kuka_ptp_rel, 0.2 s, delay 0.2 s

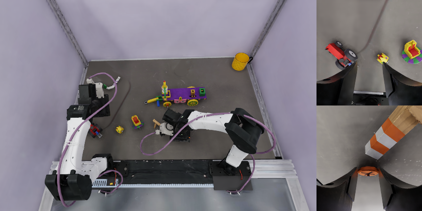R joints 57 97 56 -43 1 -30, 164 -92 19, 5 8 -100, 100 -6 4, 39. L joints 1 57 57 -52 -2 -1, 247 317 183, 60 4 -80, 5 -100 -1, 46. Camera -162 12 954, 49 4 -87, 0 -100 -4

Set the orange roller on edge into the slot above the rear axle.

R: PTP_REL {A1 -0.20, A2 -0.94, A3 1.17, A4 -1.50, A5 0.54, A6 0.78}
R: GRIP(0.0)
L: GRIP(46.3)
